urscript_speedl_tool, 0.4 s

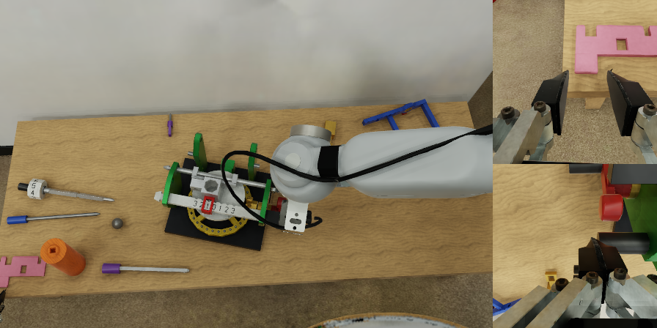R 92 892 343, 5 96 26, -98 0 18, 0. L -498 962 149, -1 64 77, 100 0 2, 36. Camera 1214, 0 91 41, 100 0 0

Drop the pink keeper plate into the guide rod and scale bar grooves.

speedl(in_tool([0.000, 0.000, 0.000, 0.00, 0.00, 0.00]), a=5) # right
rq_move(255) # right
speedl(in_tool([-0.001, 0.001, 0.005, 0.00, 0.00, 0.00]), a=5) # left
rq_move(158) # left
